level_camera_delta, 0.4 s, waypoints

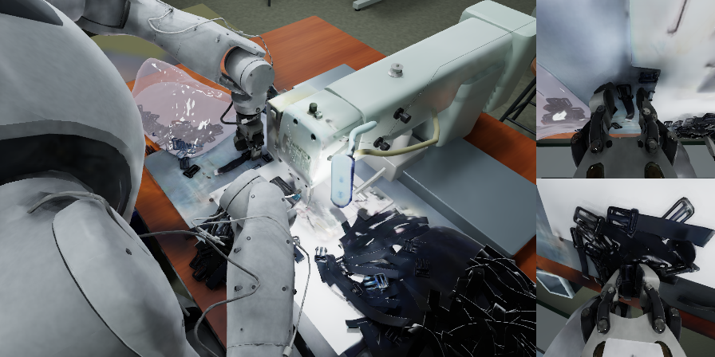R -39 689 419, -9 94 33, 73 29 -62, 25. L -45 707 715, 0 100 0, 57 0 -82, 36. Camera 720, 0 75 66, 100 0 0

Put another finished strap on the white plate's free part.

R505467487500500500475 L500500500500500500499
